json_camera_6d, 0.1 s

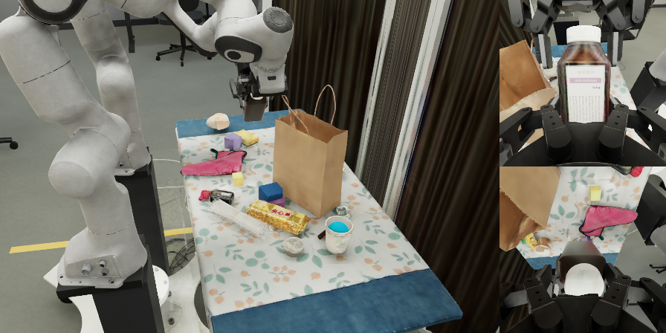R 25 -207 1201, -11 35 93, -98 10 -16, 70. L 14 -192 1256, 12 93 -34, -99 8 -13, 57. Camera 818, 0 -84 -55
{"right": {"position": [0.025, -0.207, 1.201], "rotation": [0.150, 0.929, -0.337, -0.982, 0.101, -0.157], "gripper": 0.070}, "left": {"position": [0.014, -0.192, 1.256], "rotation": [0.091, -0.353, -0.931, -0.988, 0.083, -0.128], "gripper": 0.057}}

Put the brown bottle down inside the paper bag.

{"right": {"position": [0.021, -0.202, 1.202], "rotation": [0.149, 0.929, -0.340, -0.984, 0.105, -0.146], "gripper": 0.029}, "left": {"position": [0.013, -0.193, 1.257], "rotation": [0.092, -0.355, -0.930, -0.988, 0.080, -0.128], "gripper": 0.017}}
